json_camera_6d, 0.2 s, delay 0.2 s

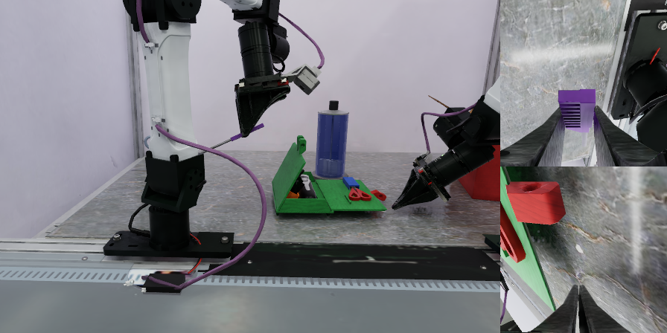R 303 76 773, -74 56 37, 60 80 -1, 0. L -3 -71 722, 15 99 -2, 6 -3 -100, 17. Camera 300, 0 -96 -26
{"right": {"position": [0.303, 0.076, 0.773], "rotation": [0.305, -0.210, 0.929, 0.598, 0.801, -0.015], "gripper": 0.000}, "left": {"position": [-0.003, -0.071, 0.722], "rotation": [0.987, -0.145, 0.063, 0.059, -0.030, -0.998], "gripper": 0.017}}

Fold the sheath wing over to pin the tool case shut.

{"right": {"position": [0.294, 0.067, 0.775], "rotation": [0.267, -0.261, 0.928, 0.503, 0.859, 0.096], "gripper": 0.000}, "left": {"position": [-0.004, -0.060, 0.681], "rotation": [0.956, 0.018, -0.292, -0.292, 0.059, -0.955], "gripper": 0.000}}
